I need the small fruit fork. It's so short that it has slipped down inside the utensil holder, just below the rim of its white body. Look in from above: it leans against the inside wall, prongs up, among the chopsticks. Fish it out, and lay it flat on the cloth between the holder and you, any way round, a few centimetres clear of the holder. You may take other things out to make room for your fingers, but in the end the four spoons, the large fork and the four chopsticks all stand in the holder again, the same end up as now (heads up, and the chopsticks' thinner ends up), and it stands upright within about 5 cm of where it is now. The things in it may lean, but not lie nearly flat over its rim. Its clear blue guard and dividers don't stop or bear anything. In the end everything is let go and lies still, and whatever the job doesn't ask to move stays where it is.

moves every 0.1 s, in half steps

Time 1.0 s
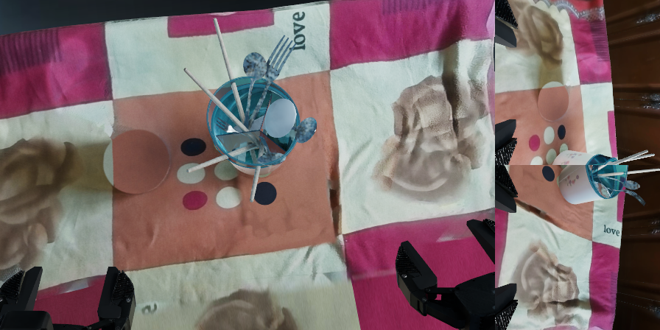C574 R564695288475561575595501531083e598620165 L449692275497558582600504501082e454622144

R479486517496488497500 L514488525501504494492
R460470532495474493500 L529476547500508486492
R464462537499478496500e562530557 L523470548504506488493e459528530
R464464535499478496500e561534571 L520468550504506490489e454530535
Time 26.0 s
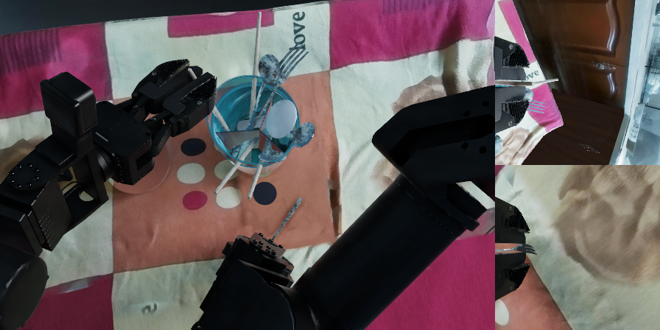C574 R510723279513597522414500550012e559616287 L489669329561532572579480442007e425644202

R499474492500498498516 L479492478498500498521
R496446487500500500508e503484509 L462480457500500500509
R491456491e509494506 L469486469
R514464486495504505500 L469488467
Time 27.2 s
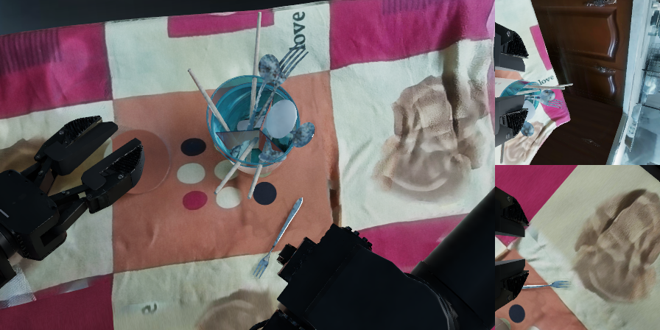C574 R526702269506600507420501560029e586611291 L467663307561533572579479442029e414629178

R520478489495506505500 L474492475
R515482492495504505500 L481494481
R511484494495502503500 L484494485
R509486495497502504500 L488494488
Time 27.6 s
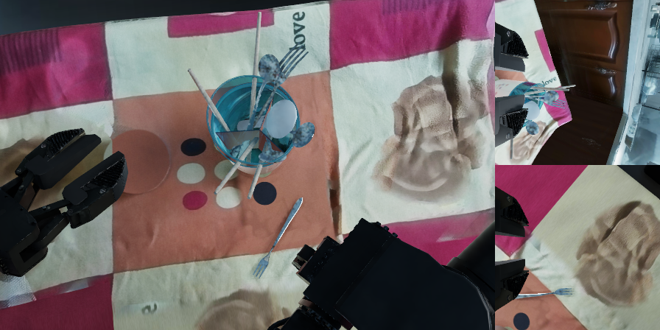C574 R530699268504600503422501563029e593609290 L463662303561533572579479442029e413626173

R507488497 L490494488
R507488497498502502500 L490494488
R509488497498502502500e526506488 L489494490
R509488497497502504500e529506486 L489494490
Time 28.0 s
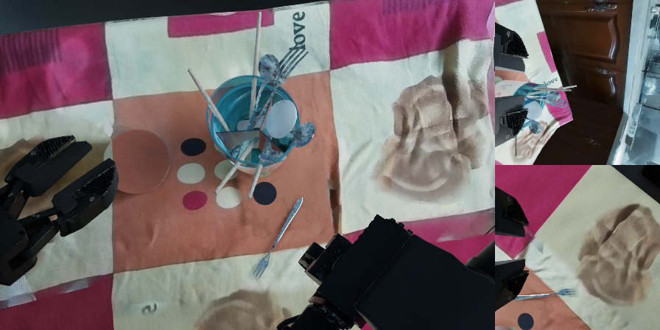C574 R532697267502600502423501564029e597609289 L461661301561533572579479442029e413624171

R507496493 L495494495
L498496498
R496498501
hold
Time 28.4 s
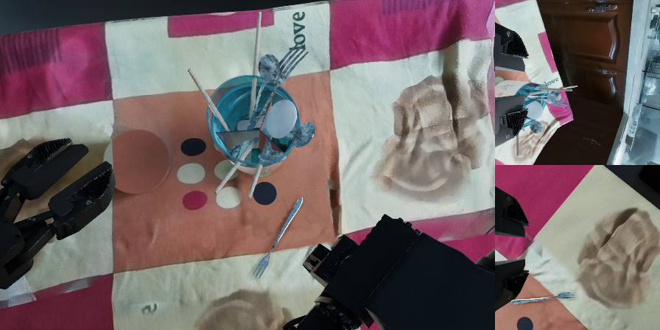C574 R533696267502600501423501564029e599609288 L460661300561533572579479442029e413624170

L502496502
L502496502
hold
hold
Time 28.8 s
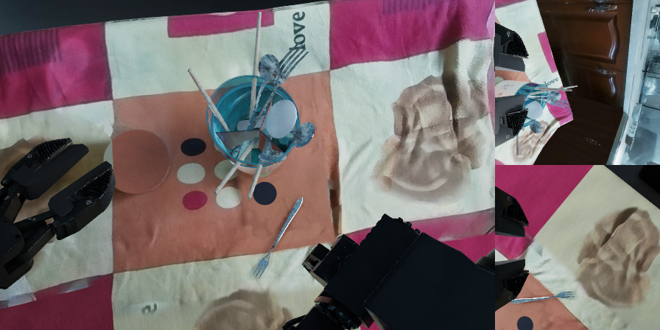C574 R532696267502600501423501564029e599609288 L460661300561533572579479442029e413624170

hold
hold
hold
hold
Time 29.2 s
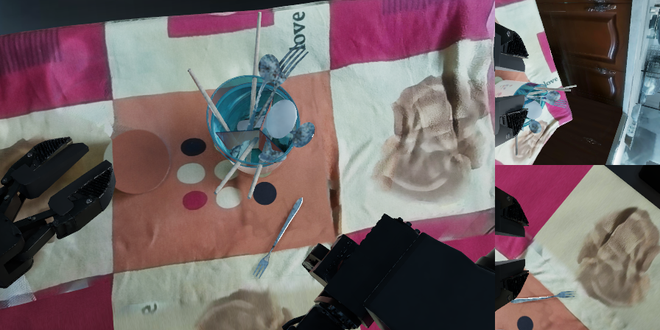C574 R532696267502600501423501564029e599609288 L460661300561533572579479442029e413624171

hold
hold
hold
hold
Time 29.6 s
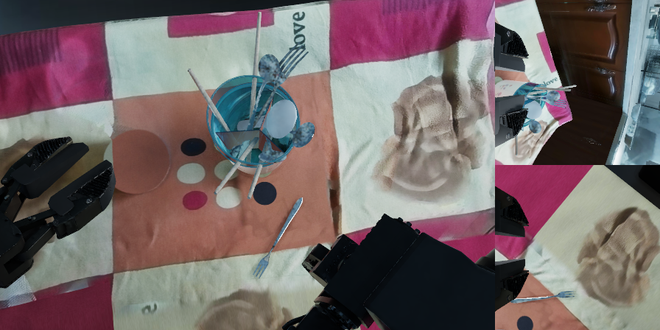C574 R532696267501600501423501564029e599609288 L460661300561533572579479442029e413624171

done
